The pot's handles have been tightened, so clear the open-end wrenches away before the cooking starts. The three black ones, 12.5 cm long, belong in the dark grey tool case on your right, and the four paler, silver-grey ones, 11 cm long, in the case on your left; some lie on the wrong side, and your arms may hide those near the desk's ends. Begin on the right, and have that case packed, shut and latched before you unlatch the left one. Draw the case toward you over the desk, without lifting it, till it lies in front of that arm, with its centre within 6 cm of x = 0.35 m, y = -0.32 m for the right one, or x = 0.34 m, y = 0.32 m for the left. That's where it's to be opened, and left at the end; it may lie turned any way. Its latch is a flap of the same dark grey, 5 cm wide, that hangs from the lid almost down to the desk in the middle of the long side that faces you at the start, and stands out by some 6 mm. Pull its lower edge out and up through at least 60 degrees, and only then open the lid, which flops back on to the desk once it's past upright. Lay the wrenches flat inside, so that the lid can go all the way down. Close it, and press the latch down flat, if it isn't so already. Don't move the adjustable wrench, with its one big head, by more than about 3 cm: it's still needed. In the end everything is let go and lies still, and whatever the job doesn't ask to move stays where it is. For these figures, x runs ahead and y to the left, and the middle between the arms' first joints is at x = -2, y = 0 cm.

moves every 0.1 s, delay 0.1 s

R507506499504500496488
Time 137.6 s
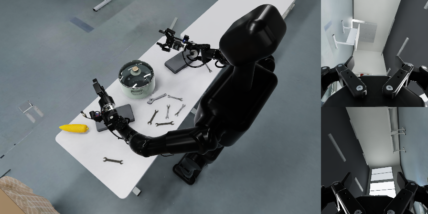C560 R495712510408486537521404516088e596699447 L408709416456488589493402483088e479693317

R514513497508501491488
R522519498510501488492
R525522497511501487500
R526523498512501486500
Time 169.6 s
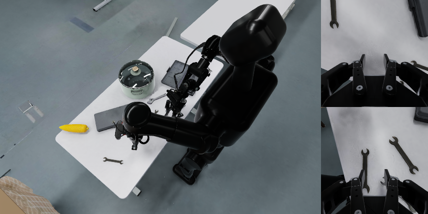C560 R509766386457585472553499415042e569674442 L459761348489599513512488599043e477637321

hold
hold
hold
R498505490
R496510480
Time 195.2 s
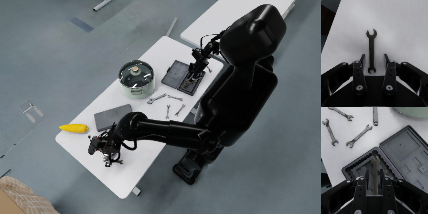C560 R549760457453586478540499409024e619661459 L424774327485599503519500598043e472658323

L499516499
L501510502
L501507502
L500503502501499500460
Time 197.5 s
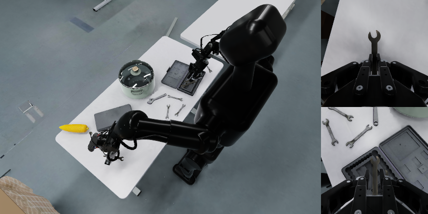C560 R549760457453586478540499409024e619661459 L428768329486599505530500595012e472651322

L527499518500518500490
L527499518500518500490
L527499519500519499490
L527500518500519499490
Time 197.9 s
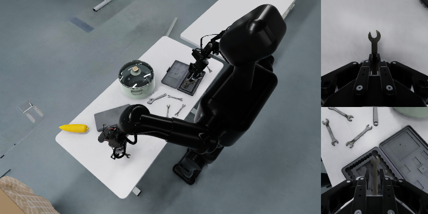C560 R549760457453586478540499409024e619661459 L439768336487599509555500584012e474647325

L526500518500518500490
L527500517500518500490
Re495496500 L527499518500519500490
Re494496500 L526499517499519499490
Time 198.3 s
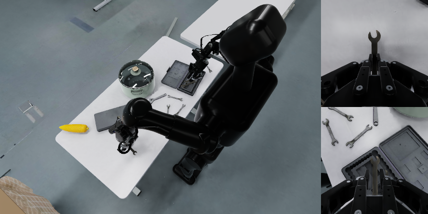C560 R549760457453586478540498408024e619661459 L450768344490599512575500566012e476644330

R497499500 L526500517499519500490e504496509
L526500519500519500490e504496509
L528500519501518499490
L527499519501519500490
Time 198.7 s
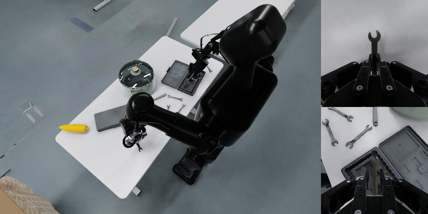C560 R549760457453586478540499409024e618660459 L461768351494599513590500543012e478642335

L527500518500519500490
L527500518500519500490
L527500518500519500490
L527499518500519500490
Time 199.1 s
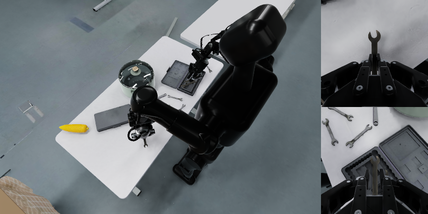C560 R549760457453586478540499408024e618660459 L473768358498599515599500516012e482641341

L527499519500519500490
L527500519500519500490
L527500519500519500490
Re495496500 L527500518500519500490e507500510
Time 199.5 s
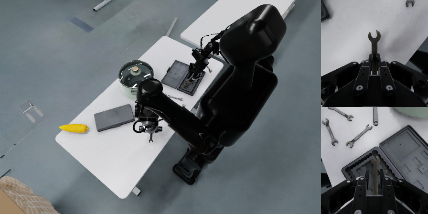C560 R549760457453586478540499408024e618660459 L484768365502599515599500489012e487641348

Re495496500 L527500518500519500490e505501507
R497498501 L527500518500519499490
L527500518500519499490
R502501500 L526499518500519500490
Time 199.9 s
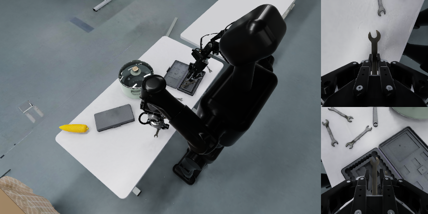C560 R548760457453585478540499409024e617659459 L496768372506599514592499462012e490641353

L525500517500519500490e502504504
L525502517500519500490e497507500
L521509515501514500490
L517515512500511500490
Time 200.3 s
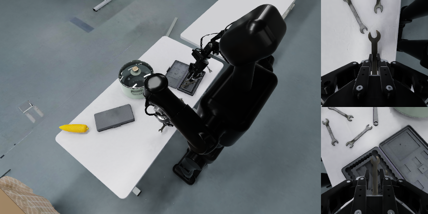C560 R549760457453586478540499408024e617659459 L506769378509599511579500439012e492643356

L511523505500506500490e492527501
L506528502e484533495
R495499489500498500517 L503523499
R490498478500496499517 L502515500
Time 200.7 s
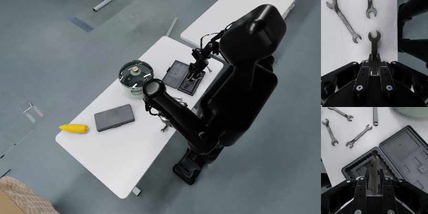C560 R548760456453586478541499409027e616659459 L510777380510599511574500433012e490653357

R486497469501495499510e485494500 L501507501500500500514e490513491
R483495467501494499500 L500503500500501500514e488510488
R483495466501494499500 L500500501500499499511
R489496480501496500500
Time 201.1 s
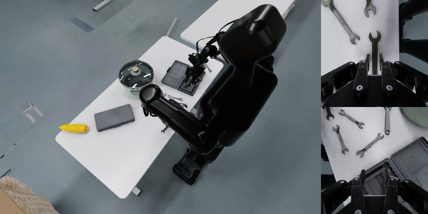C560 R543759444456587476546499411040e611657459 L510780380510599511574500432024e487657354

R490498478500496499500 L500492501
R487499472501496498500 L500483500e491491487
R483497464501494499500 L500479501e489488484
R489498476500495500500 L500486501
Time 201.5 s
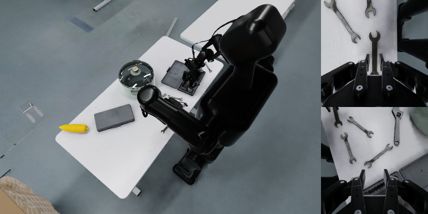C560 R538759434459588475551499414040e605657459 L510776380510599510574499433025e485655352

R490500477500495499500 L492487496501497500519
R487501472501495499500 L485485490502494500519
R484500464501494499500 L481483489502492500512
R490501476501496499500 L487488492501494500500
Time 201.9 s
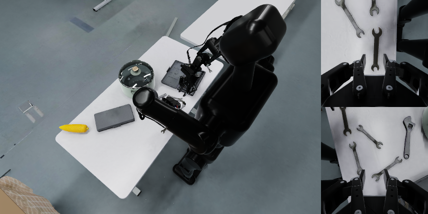C560 R533759424462589474556499417040e598658458 L507770378510599512577500437042e482650346

R490502476501496499500 L483493489502493500500
R487503471501495499500 L476496483502490500500
R484503464500494499500 L470496480502487500500
R490503477500496499500 L481497487502492500500
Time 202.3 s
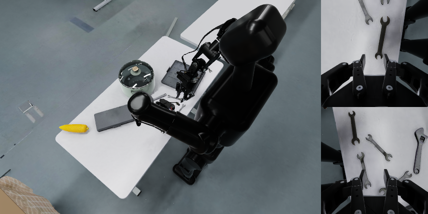C560 R528760413465590473561499421040e589660455 L498767373508598516585502447043e478647337

R490504477501496499500 L481497486502492500500
R487506473501496499500 L477496483502489500500
R484507465500494499500e474515485 L471496479502487500500
R491506477501496499500 L481497487502492500500e495499476
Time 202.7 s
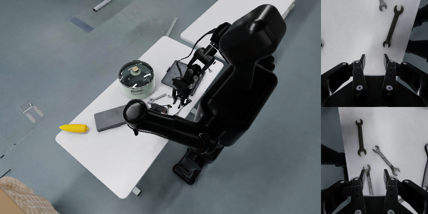C560 R522761403468590472565500424040e580663451 L489766367506598520591503459043e475645328

R492507476501496499500 L480496487502492500500
R488508471500496498500 L476495483502489500500
R485509464500495499500 L469495479502487500500
R492506477500496499500 L481497488502492500500
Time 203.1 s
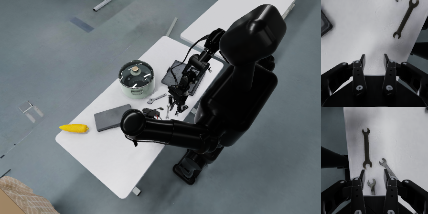C560 R517764393471591471569500428040e572668446 L479764361503597524596504473043e474644318

R495504484500497499500 L481497488502493501500
R494504488 L480497486502491500500
R494503485500498499500e494511493 L478497484501491500500
R496503488e496512495 L482497488501493500500
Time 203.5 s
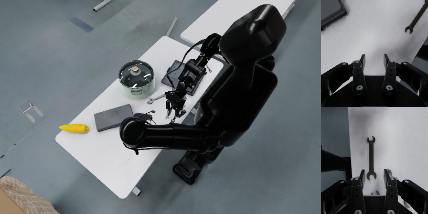C560 R514766386473592471572499431040e567670441 L471763355500596526599504484043e474643310

R498503491499499500500 L486498492501495501500
R499502496 L489498493501495500500
L491498494501496500500
L492499494501497500500
